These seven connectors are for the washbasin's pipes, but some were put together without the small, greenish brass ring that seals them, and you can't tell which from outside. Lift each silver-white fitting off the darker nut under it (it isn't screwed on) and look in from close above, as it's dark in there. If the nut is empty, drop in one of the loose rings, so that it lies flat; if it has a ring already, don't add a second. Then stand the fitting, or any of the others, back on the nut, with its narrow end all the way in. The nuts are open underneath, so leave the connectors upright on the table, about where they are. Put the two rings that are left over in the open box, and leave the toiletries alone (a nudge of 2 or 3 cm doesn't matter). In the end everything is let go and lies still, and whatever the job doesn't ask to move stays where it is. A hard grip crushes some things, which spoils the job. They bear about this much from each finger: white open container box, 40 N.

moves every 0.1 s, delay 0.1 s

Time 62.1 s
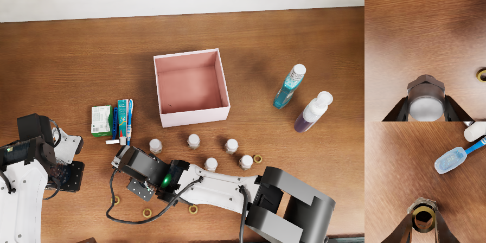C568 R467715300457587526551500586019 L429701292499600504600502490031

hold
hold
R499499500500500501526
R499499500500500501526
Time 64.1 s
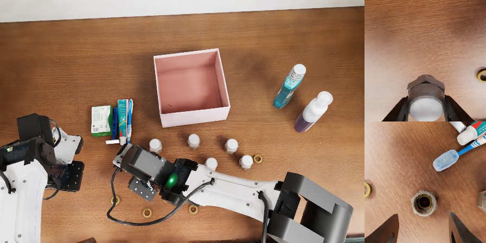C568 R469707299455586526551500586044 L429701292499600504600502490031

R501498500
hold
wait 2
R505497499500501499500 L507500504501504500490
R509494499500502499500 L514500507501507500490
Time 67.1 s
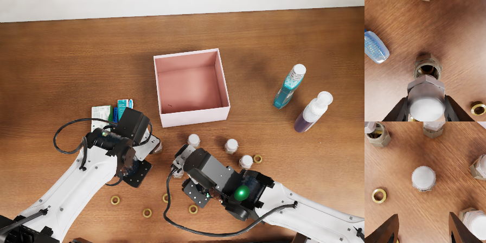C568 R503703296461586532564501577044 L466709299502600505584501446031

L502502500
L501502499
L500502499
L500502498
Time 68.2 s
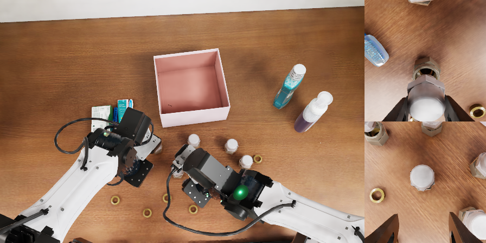C568 R503704296462587532564500577044 L467709300502600505584501446031

L498508496496494501490
L499507498497488500490
L500506499497483500490
L500506499498480500490
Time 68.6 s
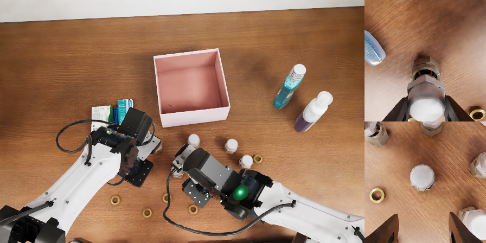C568 R503704296462587532564500577044 L466712299500600501588500452031

L500505500498479500490
L500506499498478500490
L500508499497478500490
L500508499497478500490
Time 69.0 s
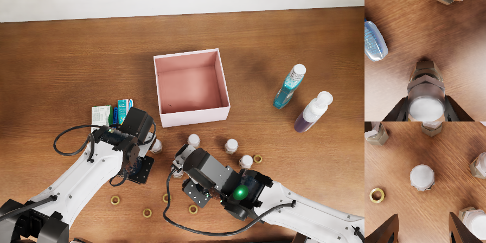C568 R503704296462587532564500577044 L467713300500600501596500471031

L500505499498484500490
L499502498499490500490
L499501498499495500490
L499501498
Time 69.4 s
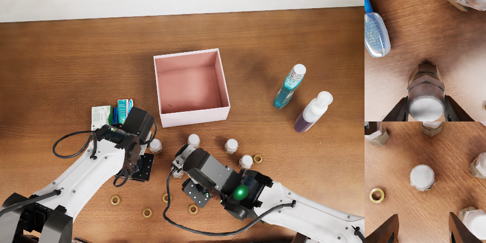C568 R503704296462587532564500577044 L467714300500600500599500483031

L499501498
L499501498
L499501498
L499501498
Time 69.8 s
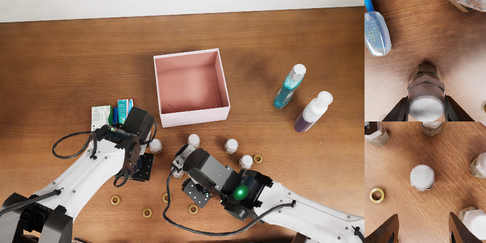C568 R503704296462587532564500577044 L467714300500600500599500485031

L499501498
L499501498
L499501498
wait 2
L500501499499500500514
L500501499499500500513
L500501499500500500510
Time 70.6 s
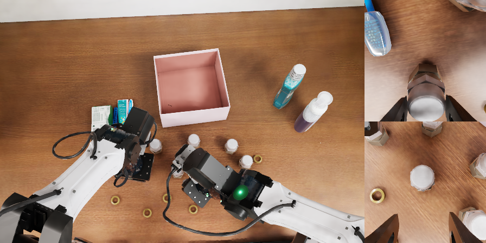C568 R503704296462587532564500577044 L467715300500600500599500485042

hold
hold
L501498502
L501494502502500499500
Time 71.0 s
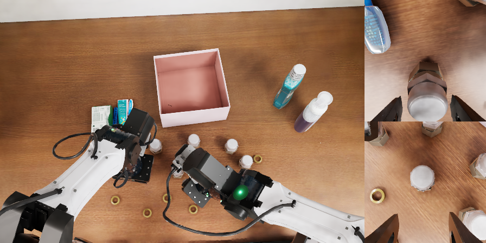C568 R503704296462587532564500577044 L466715299499600499599500485043

L501491502503500499500
L501485503505500498500
L501480503507500497500
R497496508499496498500 L500477502509507497500
R495492516499493497500 L500478501509514498500
R496492524497488494500 L495484496509520499500
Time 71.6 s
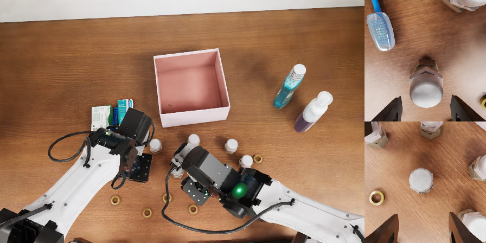C568 R502702300463587532564499577044 L467709300503600507598499481043

R498495524495483491500 L490490491508523500500
R499500523494479489500 L487494488508524500500
R499502522495477489500 L486495489508525499500
R500503521495477488500 L487497490509526498500
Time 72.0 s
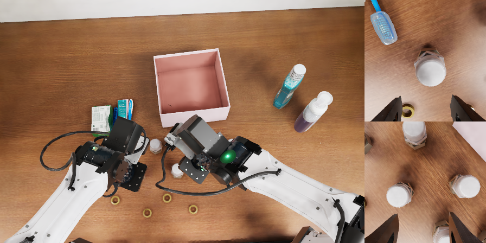C568 R502701310471593522554497584044 L463707295504599513592501461043

R500504521495477488500 L490497491509527497500
R500503522496477488500 L491497490509528496500
R501504522496477487500 L492497490509528496500
R503504522497477487500 L493498490509529495500
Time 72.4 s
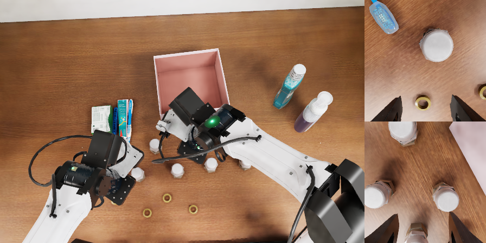C568 R502701318482598512536495593044 L458707291511598519582502442043

R504504524498478486500 L495499490508530495500
R509514516497482487500 L495500489508530494500
R512524508496485487500 L496502487508531494500
R513522499496490490500 L497504487508531493500
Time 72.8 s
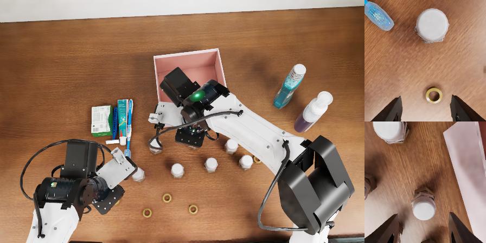C568 R502704325491599507519495598044 L453707288520595522567503426043

R510514498497493494500 L499505488508532493500
R507504498499496497500 L501507490508532492500
R506503497499497498500 L502509492508532491500
R506503497498498498500 L504510494508531491500
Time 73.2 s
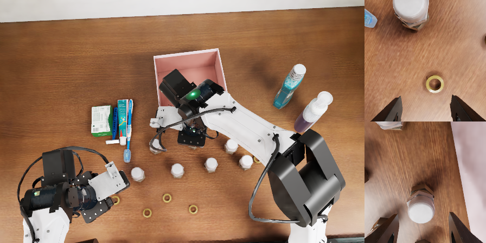C568 R503707325495600505514495599044 L450710285530593521548504412043

R506503496498499498500 L506511495507529491500
R505503497 L506507498508524492500
R504503497 L506506500507518494500
R503503497 L505504504508513495500
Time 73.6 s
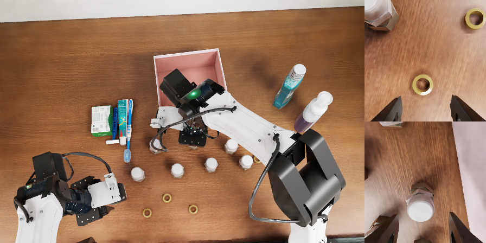C568 R504707325495600505513496599044 L451715282541590513527502404043

R503503497 L504505503506510496500
R503503497 L504506502504508496500
R503503497 L503506502504507496500
R502501498 L503503502504505496500
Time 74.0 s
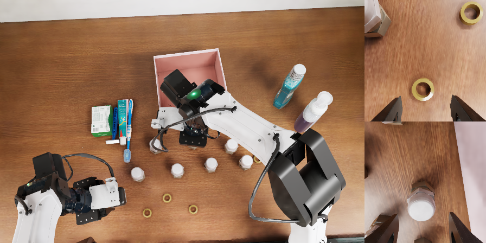C568 R504707324496600504513496599044 L451717282543589512519503402043

R500500499 L503500503504503497500
L503499504503502497500
L503499503503501497500
L503498503503501497500
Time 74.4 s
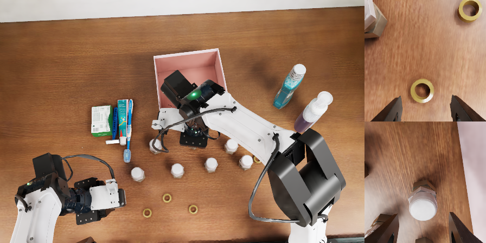C568 R504707324496600504513497599044 L451718282544589511517504402043

L503498503503501497500
L502498503502501498500
L502499502
hold
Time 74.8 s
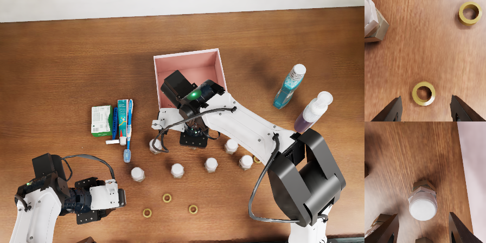C568 R504707324496600504513497599044 L452718283546588513516506402043

hold
hold
hold
R501504500499500499500 L501503501499501500500
R502508499498500498500 L503506502499503500500
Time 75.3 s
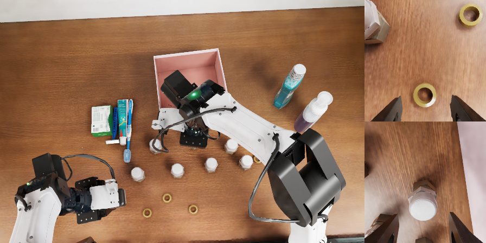C568 R504707324496600504513497599044 L452718283547588513517506402043

R504511499497500497500 L504507502499504500500
R503511499497500497500 L504505500499503500500
R502513500497500497500 L503505499498502499500
R501513501498500498500 L502505498497501499500
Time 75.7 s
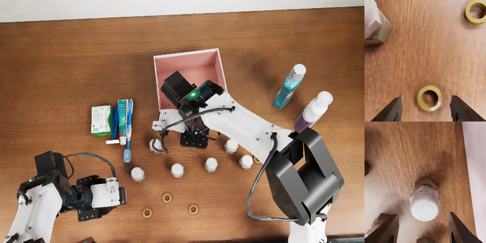C568 R505709323498600502513498599044 L452719284547587512515505401043

R501514502 L502506498497501499500
R501514502498500498500 L502506499498501499500
R501513501498500498500 L502504499
R501511502 L502502498
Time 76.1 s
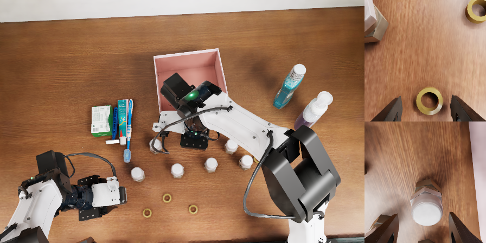C568 R506712323500600500513500599044 L452721284548587509515502401043

R500507502 L502501498
R500506502 L502501499
R500506502 L502501498
R500506502 L502501498
R500505502 L502501499
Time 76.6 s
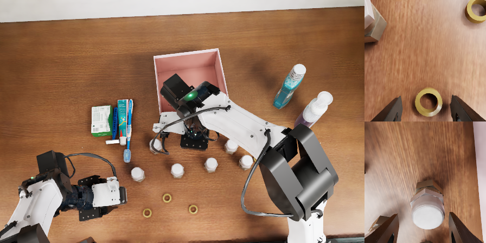C568 R506712323501600500513500599044 L452722284548587509515502401043

R500504502
R500502502
hold
hold
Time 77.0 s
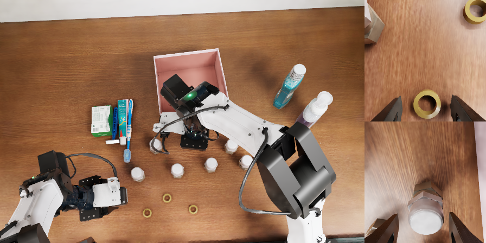C568 R506714323501600499513501599044 L452722284549587509514502401043

hold
hold
R499499500500500500475 L500500500499500500468
R499499500500500500475 L500500500499500500468
R499499500500500500487 L499499500500500501483
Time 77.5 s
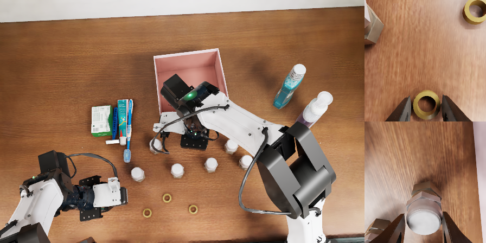C568 R506714324502600500513500599031 L453722283549587508514501401019

R499499499499500501490 L499499501500500501492
R499499499499500501490 L499499501500500501492
R499499499499500500490 L499499501501500501492
R499496500500500501490 L497491506
R498493501 L495482510503500502490
R498488501502500503490 L497477507502492501490
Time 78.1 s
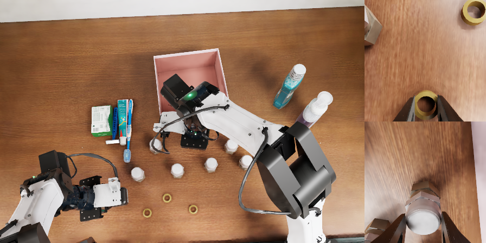C568 R506714324502600500513500599031 L453721283549587507513500401019

R498483501503500503490 L499476505502485501490
R498477500503500504490 L500473508501479500490
R499470500504500505490 L500470514501476499490
R508464499503502504490 L502470520501475498490
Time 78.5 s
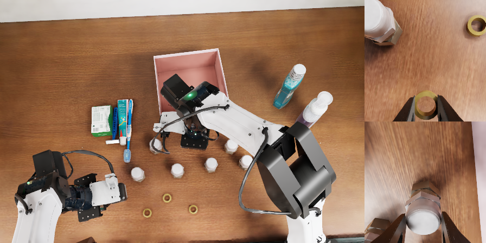C568 R507713323502600500513500599031 L453713285545588517528505404019

R516461499502504503490 L503468525501474498490
R522466500501506502490 L506473525500473497490
R522472502501506501490 L506478525499471496490
R513478502501504502490 L505489521496470497490
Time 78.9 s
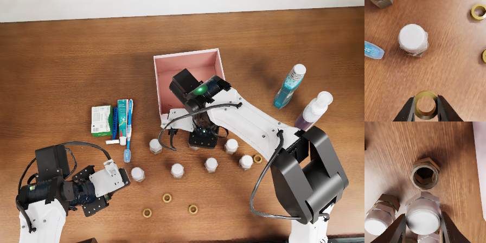C568 R514707322504600496518503598031 L456706291542586529548506412019

R505481501502502503490 L504498517494469497490
R499482502504501503490 L503500518494469498490
R497482502504500504490 L502501519494469499490
R497482502504500504490 L501498522496468499490
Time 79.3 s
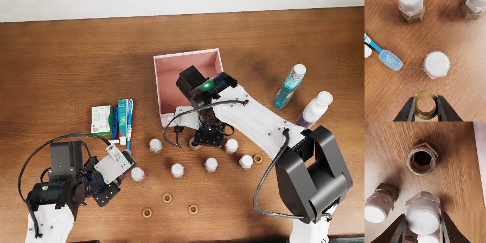C568 R516707322505600495520504598031 L460704298536585537568503426019

R497482502504500504490 L500494527498468499490
R498484501503500503490 L499492530499467499490
R498490501502500502490 L498490531499469499490
R498496501 L495489527501475500490
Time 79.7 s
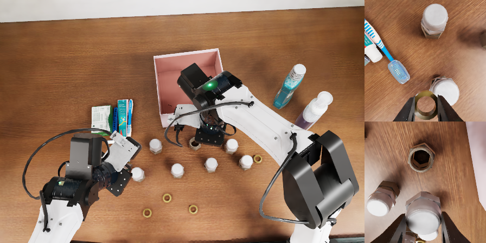C568 R516702323503600498520501598031 L463704305528586543584500445019

R498500501 L495489525502477500490
L496491523502479500490
L497491523502480500490
L496490520502483501490
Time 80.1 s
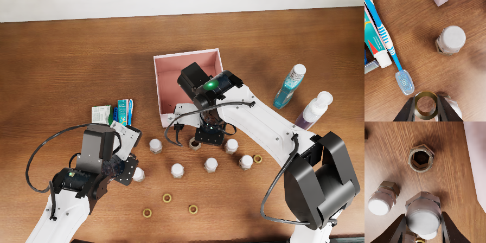C568 R515702323502600498520501598031 L464704310521586546592498461019

L495493517502485502490
L495495516502486502490
L495498514501486502490
L495498514501486502490
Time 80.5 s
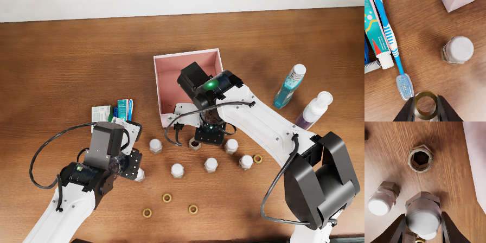C568 R515702323502600498520501598031 L464706311516588545596498471019

L495497514502487502490
L495494514503489502490
L495492513503492502490
L495490512504494502490
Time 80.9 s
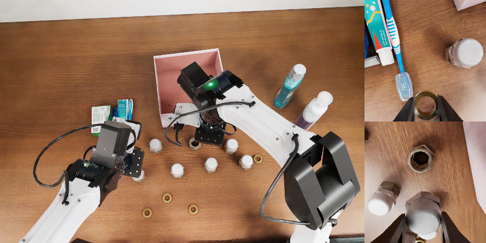C568 R515702323502600498520501598031 L464707312512589545598498479019

L495490512504496502490
L495491511504497502490
L496491511504497502490
L496493509503498502490
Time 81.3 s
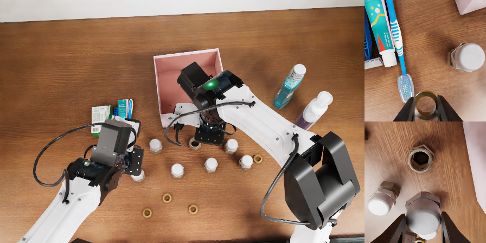C568 R515702323502600498520501598031 L464706314510588547598499481019

L497496505
L498498502
L498499501
hold
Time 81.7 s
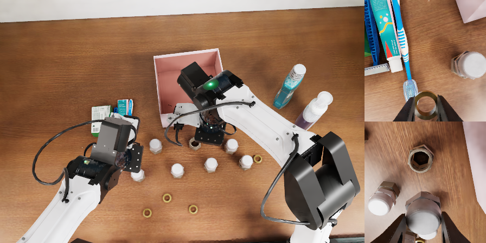C568 R515702323502600498520501598031 L463705315508587548598500482019

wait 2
R505500503500502500490 L507496504501502499490
R510500506500504500490 L514491509503503499490
R519499512500507500490 L524490511503505499490
R526498516500510500490 L532492510503507499490
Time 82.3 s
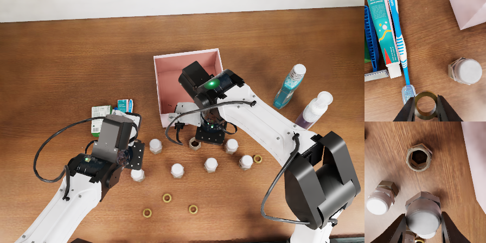C568 R517702324502600498523501597031 L467702318510586550598500479019

R533497519501512500490 L538497508501508499490
R536496520501513500490 L540500506500509499490
R533496516501512500490 L535501505500508499490
R531495514501511501490 L536501504500508499490
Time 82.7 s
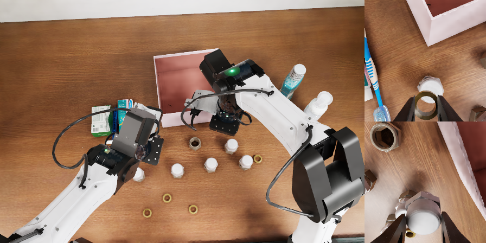C568 R528702331502600498536501593031 L479702321517585550595500469019

R529495512501510500490 L539501504500509500490
R527494511501510500490 L539501504500509500490
R524494508502508500490 L539502504500509500490
R521494506502507500490 L539503505500510500490
